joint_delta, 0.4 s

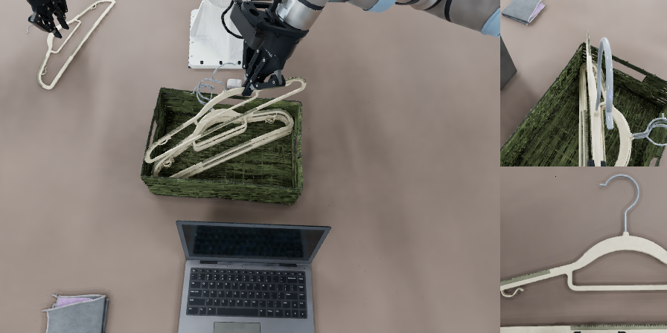R joints -29 -139 128 -39 70 -137, 41 -511 80, 0 0 -100, -94 35 0, 36. L joints -34 -128 -113 -99 -110 -11, 423 32 275, 18 -41 -89, -91 -42 1, 5. Camera 855 -11 824, -42 7 -91, 5 100 5

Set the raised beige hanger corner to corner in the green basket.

R359469451527414623483 L518498557455515499495
